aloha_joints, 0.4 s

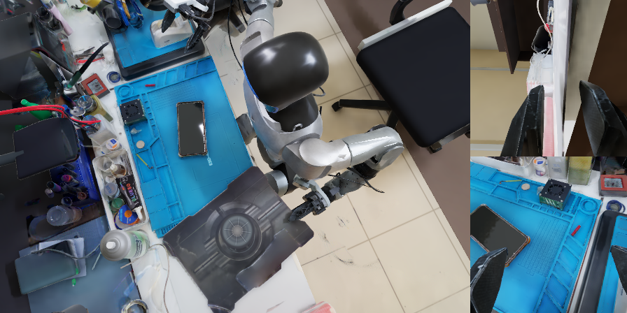R joints 36 -62 -96 -35 64 83 59, 162 -281 175, 74 34 -58, 38 -92 -5, 82. L joints 75 16 4 -16 71 -12 64, 40 238 6, 98 18 1, 1 -3 -100, 26. Camera 202 241 862, -10 -25 -96, -93 36 0
[1.304, 0.285, 0.073, -0.279, 1.239, -0.209, 1.119, 0.31, 0.634, -1.075, -1.672, -0.611, 1.121, 1.445, 1.027, 1.00]

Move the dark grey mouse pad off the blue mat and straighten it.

[1.303, 0.294, 0.076, -0.275, 1.237, -0.212, 1.122, 0.00, 0.634, -1.075, -1.672, -0.611, 1.121, 1.445, 1.027, 1.00]
